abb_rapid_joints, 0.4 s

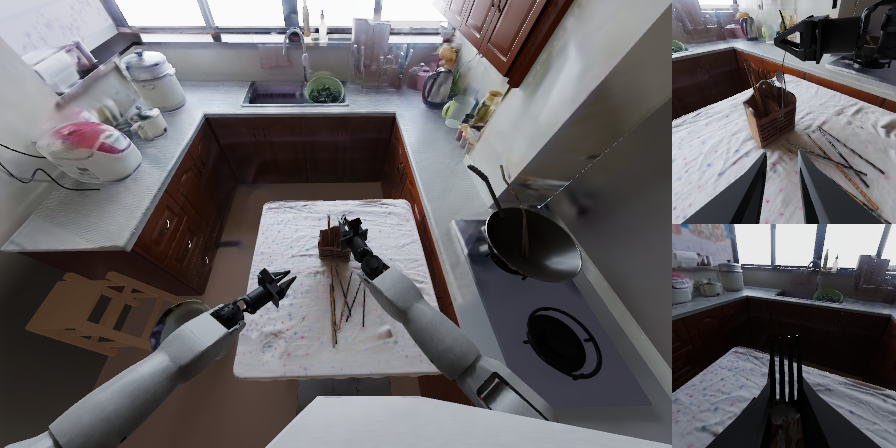R joints -9 -17 40 85 -18 3 -12, 631 28 294, 91 41 -9, 42 -91 3, 20. L joints -11 54 -33 -100 36 -15 12, 446 205 245, 69 -68 -25, -71 -71 0, 28. Torso joints -40. Base. Head 0 55. Camera 161 58 963, 57 -1 -82, 0 -100 1
T_ROB_R: MoveAbsJ [-8.8,-16.6,39.5,85.0,-17.8,2.9,-11.6], vmax, fine, tool0;
T_ROB_R: g_MoveTo 20.2;
T_ROB_L: MoveAbsJ [-11.5,54.1,-33.1,-100.0,36.0,-15.3,11.9], vmax, fine, tool0;
T_ROB_L: g_MoveTo 28.3;
Set_torso [-39.6];
Set_base [0.0,0.0,0.0];
Set_head [0.0,54.9];

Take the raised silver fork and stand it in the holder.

T_ROB_R: MoveAbsJ [-10.1,-8.0,38.3,77.8,-13.2,2.7,-25.8], vmax, fine, tool0;
T_ROB_R: g_MoveTo 0.0;
T_ROB_L: MoveAbsJ [-11.5,54.1,-33.2,-99.8,36.0,-15.3,12.4], vmax, fine, tool0;
T_ROB_L: g_MoveTo 30.5;
